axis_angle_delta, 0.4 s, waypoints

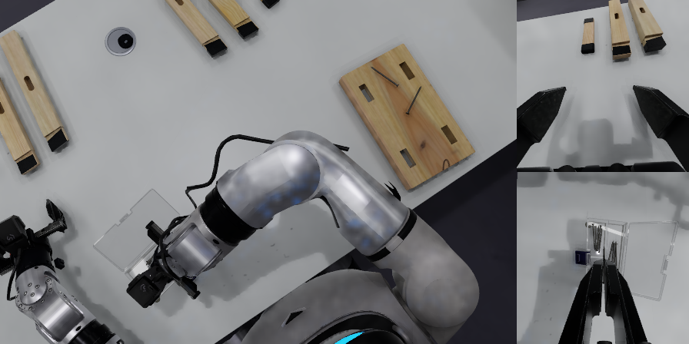R 208 123 69, 7 37 -93, 97 19 15, 1. L 415 278 32, 84 -1 -53, -8 -99 -10, 85. Camera 142 -9 773, 14 -10 -98, -58 -81 0

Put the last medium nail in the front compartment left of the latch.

right position: -0.8 2.2 -0.6; rotation: 0.18 -0.26 -0.95 2.9; gripper: 0.0
left position: 0.0 0.0 0.0; rotation: -0.56 -0.64 0.52 0.1
